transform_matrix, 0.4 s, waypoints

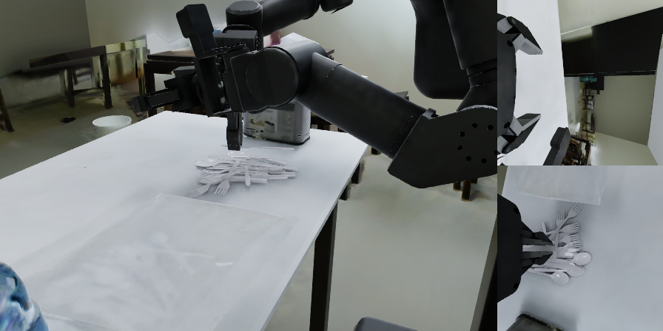R 382 35 76, 0 0 -100, 26 -96 0, 13. L 454 213 201, 94 -17 -30, -17 -99 1, 107. Camera -50 860 392, 40 -84 -37, -90 -44 0
right matrix: 0.965 0.264 0.001 0.382 0.264 -0.965 -0.001 0.035 0.001 0.001 -1.000 0.076; gripper: 0.013
left matrix: 0.293 -0.169 0.941 0.454 -0.037 -0.985 -0.166 0.213 0.955 0.013 -0.295 0.201; gripper: 0.107

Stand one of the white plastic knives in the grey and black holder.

right matrix: 0.879 0.238 0.413 0.372 0.214 -0.971 0.103 -0.050 0.425 -0.003 -0.905 0.169; gripper: 0.000
